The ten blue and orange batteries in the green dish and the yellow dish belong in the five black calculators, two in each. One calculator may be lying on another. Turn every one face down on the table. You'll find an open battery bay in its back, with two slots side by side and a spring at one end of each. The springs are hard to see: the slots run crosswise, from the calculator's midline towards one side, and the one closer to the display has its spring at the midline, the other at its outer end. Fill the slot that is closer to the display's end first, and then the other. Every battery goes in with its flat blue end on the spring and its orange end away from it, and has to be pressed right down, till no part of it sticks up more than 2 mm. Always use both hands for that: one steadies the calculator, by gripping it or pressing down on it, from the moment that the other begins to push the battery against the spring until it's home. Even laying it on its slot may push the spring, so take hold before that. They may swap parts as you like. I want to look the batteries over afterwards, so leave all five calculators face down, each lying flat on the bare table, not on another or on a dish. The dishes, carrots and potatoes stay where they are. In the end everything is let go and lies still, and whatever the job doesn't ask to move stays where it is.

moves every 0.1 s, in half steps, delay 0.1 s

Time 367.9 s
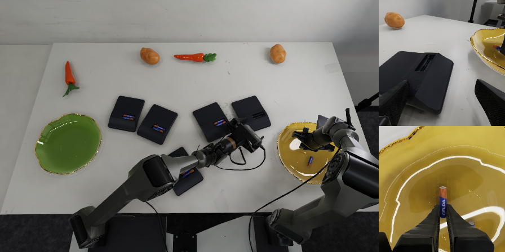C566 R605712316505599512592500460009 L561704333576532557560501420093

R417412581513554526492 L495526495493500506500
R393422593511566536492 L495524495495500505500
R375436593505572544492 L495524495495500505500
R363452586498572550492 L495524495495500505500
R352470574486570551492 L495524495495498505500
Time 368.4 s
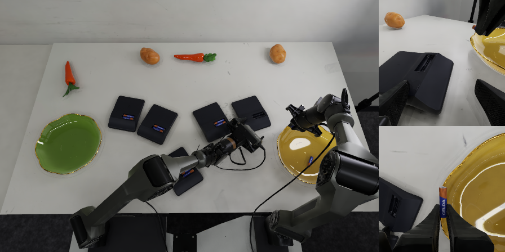C566 R589699334493598519568519429009 L561704333576532557560501420093

R345480566478568553492 L495524495495500505500
R362492551473560548492 L495524495495500505500
R380502538471550542492 L495522495495498503500
R419508524477534531492 L495522495495500503500
R452510514483522523492 L495522495495500503500
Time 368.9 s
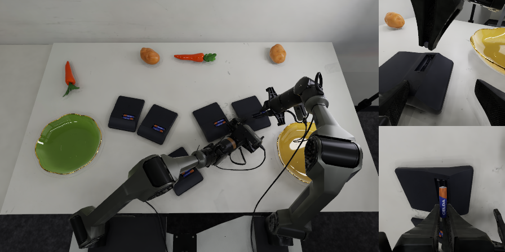C566 R565700347471595513524520405009 L561704333576532557560502420093

R479502505491510513492 L495524495493500506500
R490496502496504507492 L495524495493498506500
R494486501 L495524495495500505500
R496482501 L495524495495500505500
R494480500 L495522495495498503500
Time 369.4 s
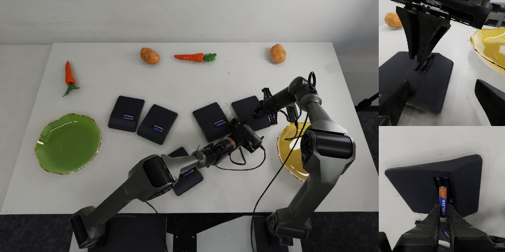C566 R562704349467594509516516403009 L561704333576532557560502420093

R494478500 L495522495495498503500
R496480499 L495522495495500505500
R494478500 L495524495495500505500
R496482499 L495524495495500505500
R496484499 L495524495495500505500
R498488499 L495524495495500505500
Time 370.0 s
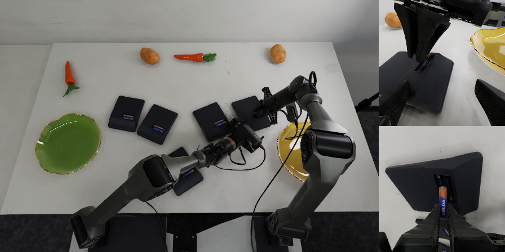C566 R561703349465593509516515402009 L561704333576532557560501420093

R500490500 L495524495495500505500
R500494502 L495522495495500503500
L495522495495500503500
L495524495495500503500
L495524495493498506500
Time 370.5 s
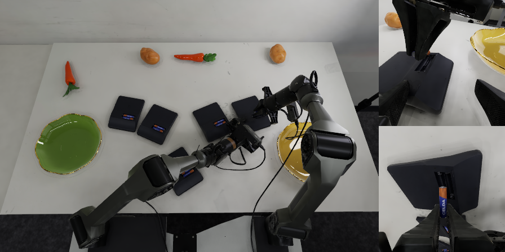C566 R561702349465593509516516403009 L561704333576532557560501420093

R502502500 L495524495495498505500
R504506499 L495524495495500505500
R508514498 L495522495495500505500
R509520496 L495522495493500504500
R509526496 L495522495495500503500
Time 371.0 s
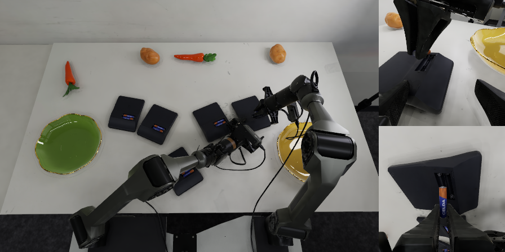C566 R562702349465593509515516402009 L561704333576532557560502420093

R509532496 L495522495495500503500
R508528498 L495522495495498505500
R506526499 L495524495493498506500
R508522500 L495524495495500505500
R513522501 L497522495495500503500
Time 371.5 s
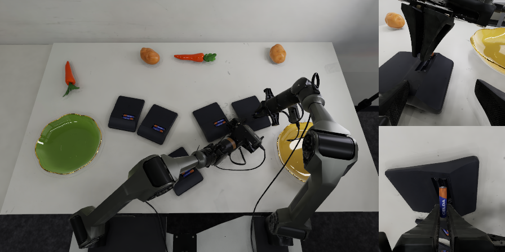C566 R563704348465593510516516403009 L561704333576532557560502420093

R511520501 L495522495493500504500
R509518502 L495522495493500504500
R505516503 L495524495493500504500
R505516503 L495524495495500505500
R505514503 L495522495495500505500
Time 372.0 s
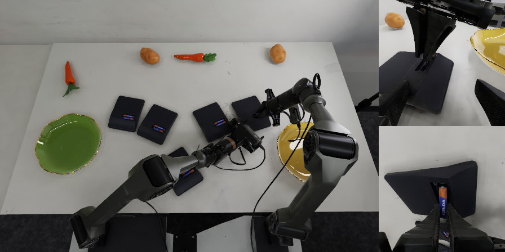C566 R564705348464593510515516402009 L561704333576532557560501420093

R503514503 L495522495495500505500
R502514501 L495524495495500505500
R502510500 L495524495495500505500
R502506500 L495522495495500505500
L495522495495498505500
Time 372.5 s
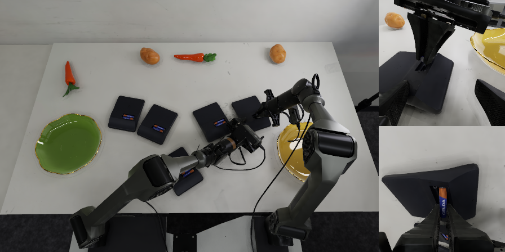C566 R564706348464593509516515402009 L561704333576532557560501420093

L495522495495500505500
L495522495495500505500
R500500500500500500514 L495522495495500503500
R500500500500500500507 L495522495495500503500
L495522497495500503500
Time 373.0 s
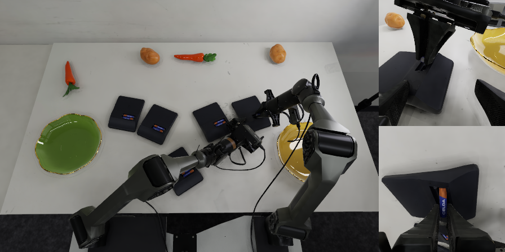C566 R564706348464593509516515402015 L561704333576532557560502420093

L495522495495498505500
L497522495495498505500
L497522495495500505500
L497522497493500504500
R501488498 L497520497493500504500
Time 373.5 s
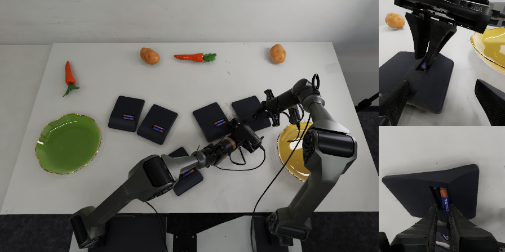C566 R564706348464593509516515402016 L561705333576532557560502420093

R501476496 L497522495493500504500
R501466496 L497522495493500504500
R503456495 L497520495493500504500
R501462496 L495522497493500504500
R501472496 L497522495493500504500
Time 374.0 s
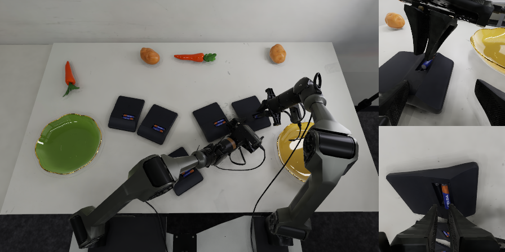C566 R564704349464593510516516403016 L561705333576532557560502420093

R501482496 L497522495493498504500
R501486496 L495522495493498504500
R501486496 L497522495495500503500
R499486496 L497522495495500503500
R500488498 L497522497493498504500
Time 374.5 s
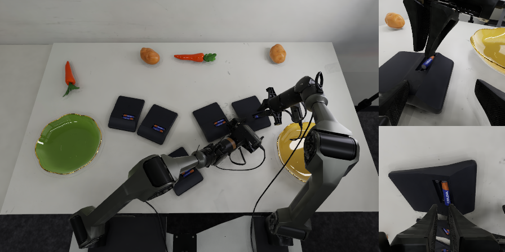C566 R565702348464593510516516403016 L561705333576532557560502420093

R500492498 L497520497493500504500
R500496500 L497522495495500503500
L497522495493498504500
L497522495493500504500
L497522495495500503500
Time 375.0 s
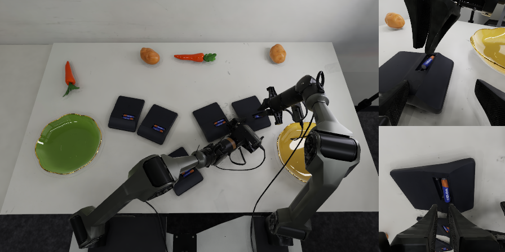C566 R565701348464593510516516403016 L561705333576532557560502420093

L497522497493498504500
R500504500500498492500 L497520495493500504500
R499506502498494484500 L497520495495500503500
R497512505499488469493 L497522495493498504500
R494514508500482459493 L497522495493500504500
R494520508500478452494 L497522495495500505500
R499520511502478450500 L497522495493498504500
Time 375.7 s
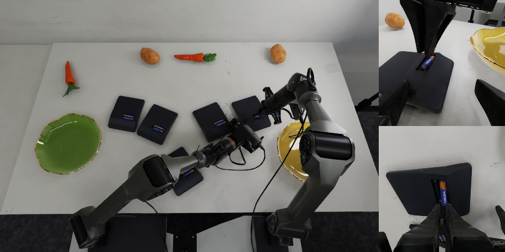C566 R564702347479598505525510404006 L561705333576532557560502420093

R501524512503484462496 L497522495493500504500
R504530509503490472500 L497522495495500503500
R506536507503494487500 L497522497493498504500
R507542502500498494500 L497520495493500504500
R503548497 L497522495495500503500
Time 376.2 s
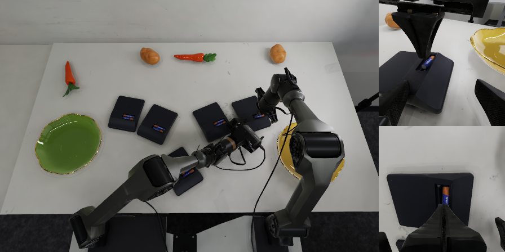C566 R565705348500600506535505407000 L561705333576532557560502420093

R502550493 L495522495493498504500
R500544492 L497522495493500504500
R501542489 L497522495495500503500
R500538490 L497522495493500504500
R500530492 L497520495493500504500
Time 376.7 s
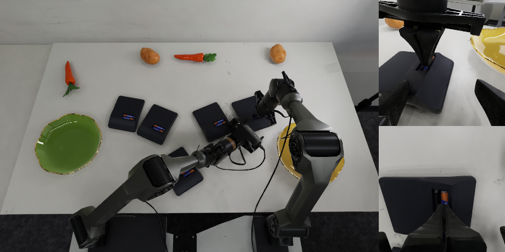C566 R565709348501600507535506407000 L561705333576532557560502420093

R500530492 L495522497493498504500
R500530492 L495522495495498503500
R500530492 L497522495495500505500
R500530492 L497522495495500505500
R500530492 L497522495495500505500
R500530492 L497522495495500503500
R499524494 L497522495495500503500
R499518494 L495522497493498504500
R498504499496498499514 L497522495493498504500
R496488501496498499505 L497522495495500505500
R499468502498496499505 L497522495495500505500
R503454495496494499500 L497522495493500504500
R525450475495480497516 L497522495495500503500
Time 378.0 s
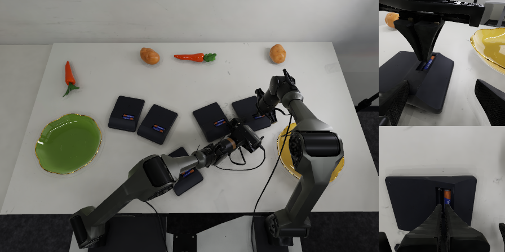C566 R565706349501600506535506407006 L561705333576532557560502420093

R549448457495468497513 L497522495493500504500
R583464428493454496516 L497520495495500503500
R608484403488444495510 L497522495493500504500
R618502388487440497514 L497522495493500504500
R621510383485440500509 L495522495493498504500
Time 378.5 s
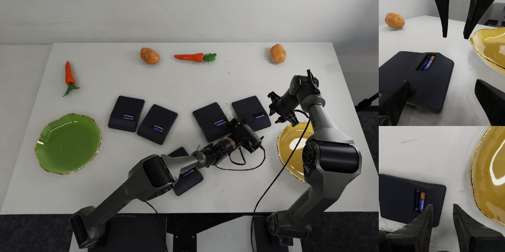C566 R579697337501600503556502417031 L561704333576532557560502420093

R621516383486442501513 L495522495495498503500
R620522385488444503509 L497522495495500505500
R609526392489450507511 L497520495495500505500
R601528400492454508507 L497522495495500505500
R574524426496464507507 L497522495495500505500
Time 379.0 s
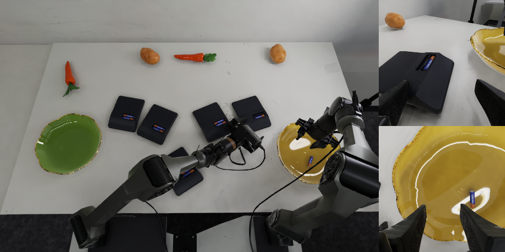C566 R603700313498600495581498442051 L561704333576532557560502420093

R552520446497472505500 L497522495495500505500
R526514473499482502500 L497522495495500505500
R512510489500490500500 L497522495495500505500
R503508497 L497522495495500505500
R500508500 L497522495495500505500
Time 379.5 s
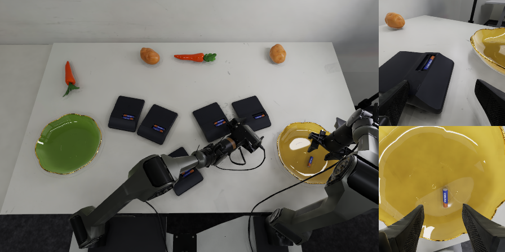C566 R611701304496600492588500453056 L561704333576532557560502420093

R500508500 L495520497495500505500
R500508500 L495522495495500505500
R500508500 L497522495495500505500
R500506500 L497522495495500505500
L495522495495500505500
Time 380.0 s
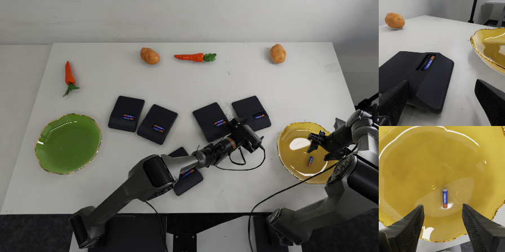C566 R611702304496600493589500454056 L561704333576532557560502420093

L497522495495500505500
L497522495495500505500
R500508500500500500493 L497522495495500505500
R501514498500500500493 L497522495495500505500
R501528498500498500479 L497522495495500505500
R503538495500498500483 L497522495495500505500
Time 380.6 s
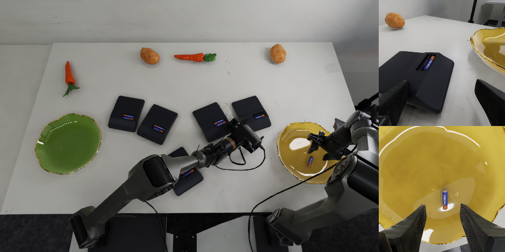C566 R611703304497600493589500454045 L561704333576532557560502420093

R503548495498498500483 L497522495495500505500
R503550497499500502491 L497522495495500505500
R503548497499500502495 L497522495495500505500
R504544499 L495522495495500505500
R502532500 L497522495495500505500
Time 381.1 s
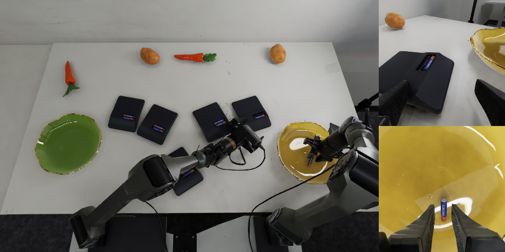C566 R612712303496600493590500456024 L561704333576532557560502420093

R500522500 L497522495495500505500
R500512500 L497522495495500505500
R500508498 L497520495495500505500
R498506499500502500491 L497522495495500505500
R498504499500502500491 L497522495495500505500
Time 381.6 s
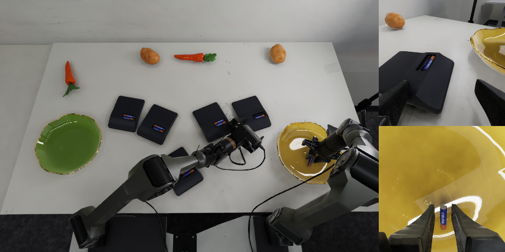C566 R612715303497600493590500456022 L561704333576532557560502420093

R498504499500502500495 L497522495495500505500
R497504497 L497522495495500505500
R498504499 L497522495495500505500
R496504499 L497520495495500505500
R498504499499502502485 L497522495495500505500
R498504499499502502485 L497522495495500505500
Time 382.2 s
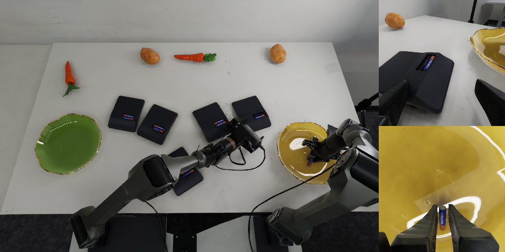C566 R612715303497600493590500456012 L561704333576532557560502420093

R496502499499500502492 L497522495495500505500
R498502499498500500492 L497522495495500505500
R498502499498500500492 L495522495495500505500
R498502499 L495522495495500505500
L497522495495500505500
L497522495495500505500
L497520495495500505500
L497522495495500505500
L497522495495500505500
L497522495495500505500
L497522495495500505500
R500490500 L497522495495500505500
R500480500 L497522495495500505500
R494456510501502498492 L497520495495500505500
R488432519503504495492 L497522495495500505500
R470414553509508485492 L497522495495500505500
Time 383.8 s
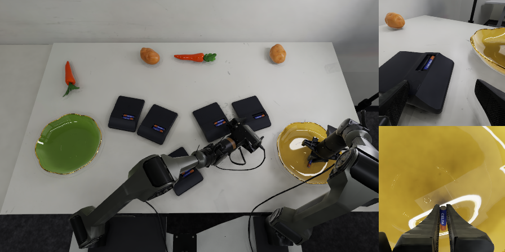C566 R611713303496600491589500454009 L561704333576532557560502420093

R456404579513512478492 L497522495495500505500
R434414607517520471492 L497522495495500505500
R423424620521528468492 L497522495495500505500
R413436629527536468492 L497522495495500505500
R409444630532542471492 L497522495495500505500
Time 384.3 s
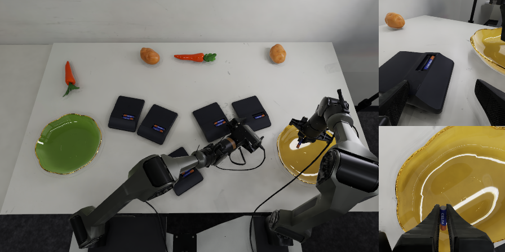C566 R598702321509600498583491444009 L561704333576532557560502420093

R407460631533548477492 L497522495495500505500
R405472631537552483492 L497522495495500505500
R412488617536552487492 L497522495495500505500
R417498605532550490492 L497522495495500503500
R434506574527538491492 L497522495495500505500
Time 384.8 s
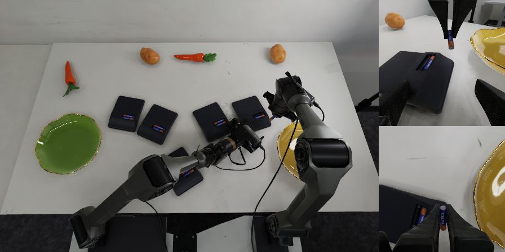C566 R577700346524596510559494420009 L561704333576532557560502420093

R449508550521528495492 L497522495493500506500
R471502526516514496492 L495522497495500505500
R485494516512506497492 L497522495495500503500
R496484516510500498492 L497522495495500503500
R501482512508498498492 L497522495493500504500
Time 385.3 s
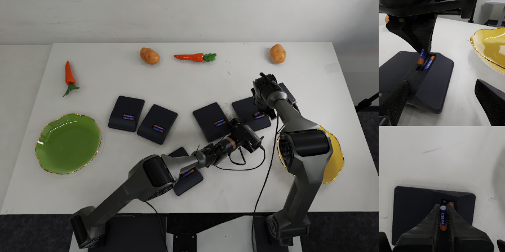C566 R569705352529595513545498411009 L561704333576532557560502420093

R502480510506498499492 L497520495495500503500
R502480510506498499492 L495522495493498506500
R502480510508498498492 L495522495493498506500
R502480510506498499492 L497522495495500505500
R502482510506498499492 L497522495495500503500
R502482508 L497522495493500504500
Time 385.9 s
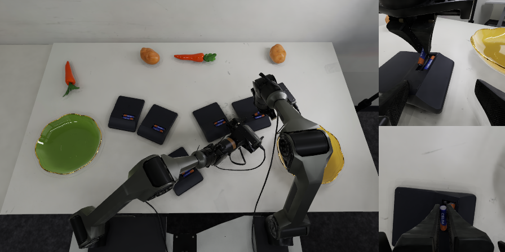C566 R569706353530595513545498411009 L561705333576532557560502420093

R502484508 L497522495493500504500
R500486506 L497520495493500504500
R499490504 L497522495493500504500
R501494504 L497522495493500504500
L497522495493500504500
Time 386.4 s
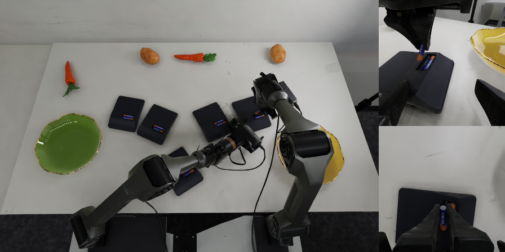C566 R569704353530594515546500411009 L561705333576532557560502420093

L497522495493500504500
L497520495495500503500
L497522495495500503500
R500506498 L497522495495500503500
R500510498502500500492 L497520495493500504500
R500516498 L497522495493500504500
R499524494501502498492 L497522495495500505500
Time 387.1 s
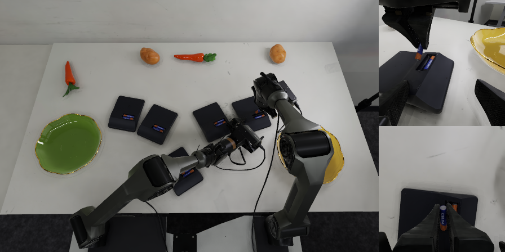C566 R569704354530594517546501411009 L561705333576532557560502420093

R498528490 L497522495495500503500
R497530488 L497522495495500505500
R500526490 L497522495495500505500
R500522490 L497522495495500505500
R495518489 L497520495495500505500
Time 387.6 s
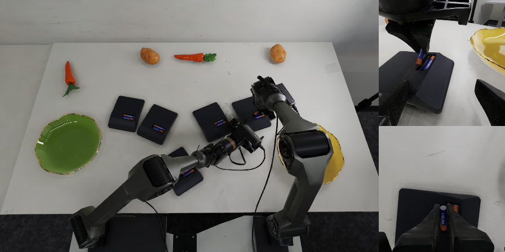C566 R569706354531593518546502411009 L561705333576532557560502420093

R488518486 L497522495495500505500
R488518486 L497522495495500505500
R488518486 L497522495495500505500
R491518488 L497522495495500505500
R493518487 L497522495495500505500
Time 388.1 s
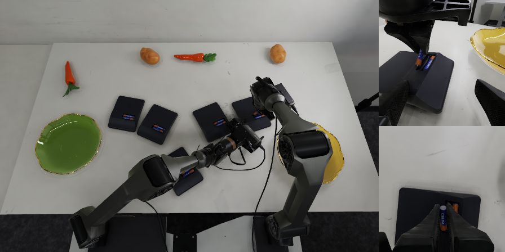C566 R568706354532593519546502411009 L561705333576532557560502420093

R493518487 L497522495495500505500
R493518487 L497522495495500505500
R493516489 L497522495495500505500
R496514491 L497522495495500505500
R497514495 L497522495495500505500
R500508498 L497522495495500505500
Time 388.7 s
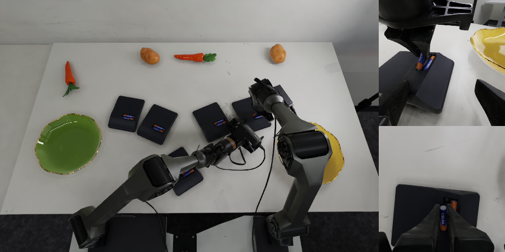C566 R567707352531593518546501411009 L561705333576532557560502420093

R502504500 L497522495495500505500
L497520495495500505500
L497522495495500505500
L497522495495500505500
L497522495495500505500
L497522495495500505500
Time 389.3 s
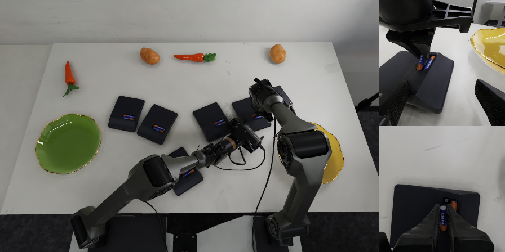C566 R567708352531593517546501411009 L561705333576532557560502420093

L497522495495500505500
L497522495495500505500
R500500500500500500514 L497520495495500505500
R498500500500500500507 L497522495495500505500
L497522495495500505500
R500494502 L497522495495500505500
R501492504 L497520495495500505500
R501494504 L497522495495500505500
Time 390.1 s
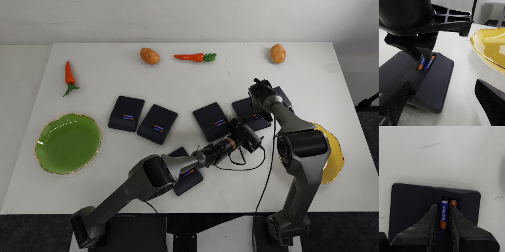C566 R567709352531594516545501411016 L561705333576532557560502420093

R501494504 L497522495495500505500
R500482502 L497522495495500505500
R502472501 L497522495495500505500
R500462502 L497520495495500505500
R502456500 L497520495495500505500
R501466496 L497522495495500505500
R500480494 L497522495495500505500
R500488494 L497520495495500505500
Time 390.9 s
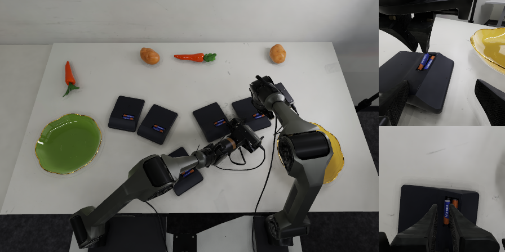C566 R567704353531593518545502411016 L561705333576532557560502420093

R501492496 L497522495495500505500
R501492496 L497522495495500505500
R501492496 L497522495495500505500
R501492496 L497522495495500505500
R501494498 L497520495495500505500
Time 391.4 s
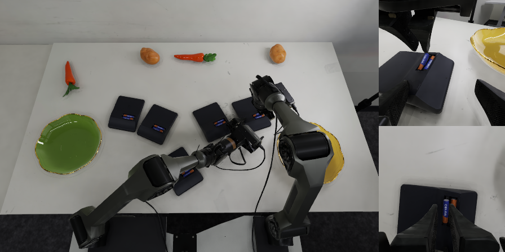C566 R567703353531593517545501411016 L561705333576532557560502420093

L497522495495500505500
L497522495495500505500
L497520495495500503500
L497522495495500505500
R499504502499502511500 L497522495493500504500
R499506502495506520500 L497522495495500505500
R499512504493510537491 L497522495495500503500
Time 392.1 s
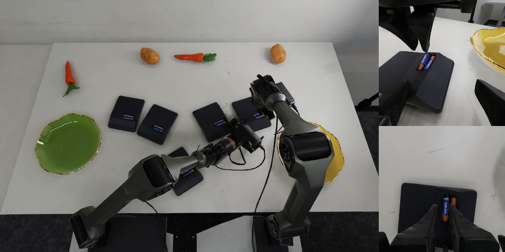C566 R566703353529594517546502411016 L561705333576532557560502420093

R503520503487514549491 L497522495495500505500
R504530501486514545490 L497522495493500506500
R501538498487510538500 L497522495495500505500
R496542493491506523500 L497522495495500505500
R494544491495504512500 L497522495495500503500
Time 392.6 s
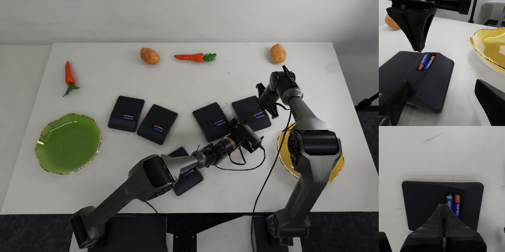C566 R566704354503599511536509407000 L561705333576532557560502420093

R495548489 L497522495495500505500
R497552486 L497522495493500504500
R497548488 L497522495495500505500
R496542491 L497522495495500503500
R498536490 L497520495495500505500
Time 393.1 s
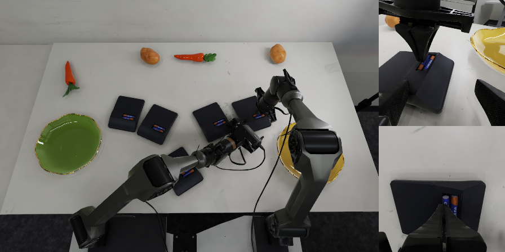C566 R566709352500600510535509407000 L561705333576532557560502420093

R499530494 L495520495493498504500
R499528494 L497522495495500505500
R499528494 L497522495495500505500
R499528494 L497522495495500505500
R499528494 L497522495495500505500
R499526494 L497522495495500505500
R499526494 L497522495495500505500
R499520496 L497516497495500505500
R500514498 L497510497495500505500
R502498501 L500496500495500505500
R503484505 L500484502493500506500
R503458505500496500514 L496460501493498504500
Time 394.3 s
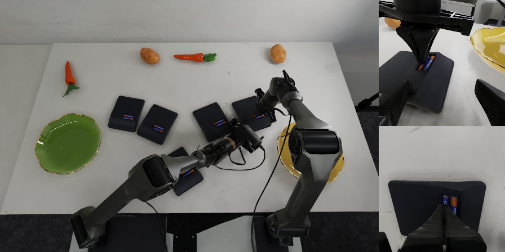C566 R566709352500599510535509407000 L561705333576533557559502420093

R503436503502492500510 L491436498494498501500
R502408485513474495527 L471406491497498503500
R502384468524458490519 L451378485499500502500
R503372437539434482533 L423352482500500502500
R503376413549416473523 L405330485502500500500
